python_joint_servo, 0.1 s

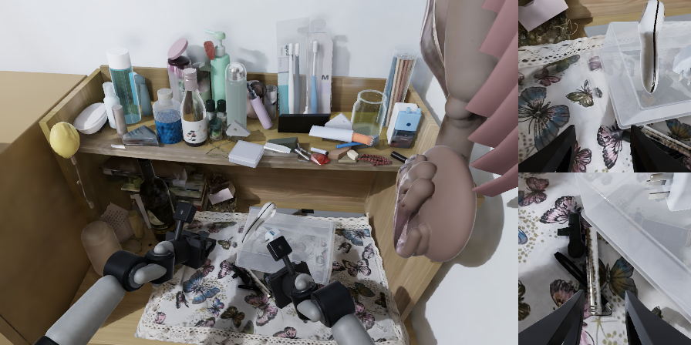R joints 3 19 -26 -124 6 61 -11, 479 -2 76, 56 46 -69, 62 -79 -2, 30. L joints -5 47 -13 -117 54 35 -1, 535 175 131, 72 -44 -53, -39 -90 21, 40. Camera 29 19 803, 76 4 -65, 7 -100 2
right.servo_j([0.050, 0.339, -0.456, -2.156, 0.110, 1.068, -0.185])
right.gripper.move(0.030)
left.servo_j([-0.080, 0.825, -0.225, -2.038, 0.945, 0.619, -0.017])
left.gripper.move(0.040)

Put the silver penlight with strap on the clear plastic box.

right.servo_j([0.017, 0.347, -0.486, -2.132, 0.100, 1.082, -0.201])
right.gripper.move(0.031)
left.servo_j([-0.073, 0.818, -0.220, -2.039, 0.937, 0.616, -0.025])
